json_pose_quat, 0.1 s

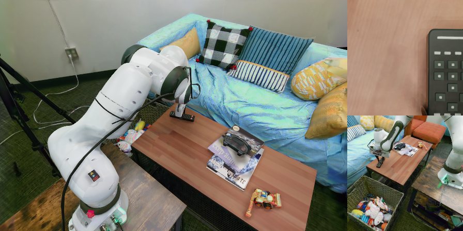R 631 121 499, 0 0 -100, 93 37 0, 41. Camera -38 -350 1382, 53 43 -73, 63 -78 0
{"arm": {"position": [0.631, 0.121, 0.499], "rotation": [0.001, -0.562, -0.827, -0.002], "gripper": 0.041}}

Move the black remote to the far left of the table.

{"arm": {"position": [0.630, 0.121, 0.500], "gripper": 0.066}}
